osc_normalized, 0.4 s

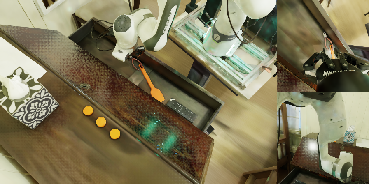R 363 -253 -35, -22 -13 -97, -87 48 13, 43. Camera 767 258 885, -29 -33 -90, -76 65 0

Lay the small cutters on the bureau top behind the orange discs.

[-0.043, -0.026, -0.171, 0.002, 0.001, 0.001, 0.00]
